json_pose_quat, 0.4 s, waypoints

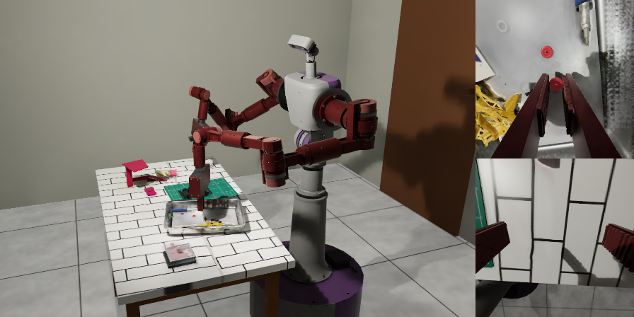R 416 -397 98, 17 0 -98, 0 -100 0, 92. L 535 91 42, 0 1 -100, -50 -86 -1, 12. Camera 956 1676 847, -32 -88 -34, -94 34 0
{"right": {"position": [0.416, -0.397, 0.098], "rotation": [0.001, -0.996, -0.001, -0.088], "gripper": 0.092}, "left": {"position": [0.535, 0.091, 0.042], "rotation": [0.005, -0.965, 0.261, 0.001], "gripper": 0.012}}

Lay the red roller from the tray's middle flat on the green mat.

{"left": {"position": [0.535, 0.091, 0.081], "rotation": [0.004, -0.965, 0.261, 0.000], "gripper": 0.008}}
